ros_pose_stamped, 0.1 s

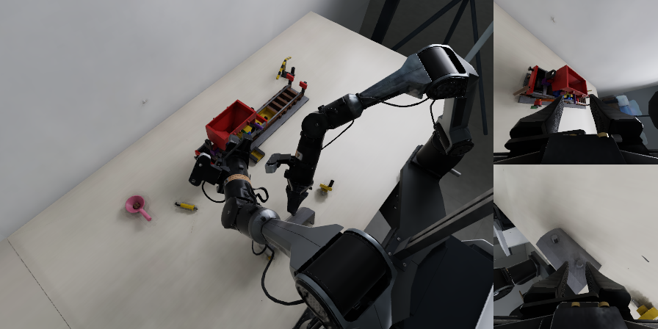R 218 90 68, -23 55 -80, 26 -76 -59, 31. L 405 122 193, 72 -61 -34, -7 -54 84, 47. Camera 103 413 797, 34 -40 -85, -76 -65 0
right_pose: {position: {x: 0.2183, y: 0.0901, z: 0.0684}, orientation: {x: -0.936, y: -0.162, z: 0.070, w: 0.305}}
right_gripper: {position: 0.0307}
left_pose: {position: {x: 0.4051, y: 0.1221, z: 0.1927}, orientation: {x: 0.802, y: 0.158, z: 0.358, w: 0.452}}
left_gripper: {position: 0.0465}

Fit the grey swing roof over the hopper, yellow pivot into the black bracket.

right_pose: {position: {x: 0.2187, y: 0.0918, z: 0.0599}, orientation: {x: -0.937, y: -0.163, z: 0.063, w: 0.303}}
right_gripper: {position: 0.0298}
left_pose: {position: {x: 0.4051, y: 0.1221, z: 0.1926}, orientation: {x: 0.802, y: 0.158, z: 0.358, w: 0.452}}
left_gripper: {position: 0.0470}
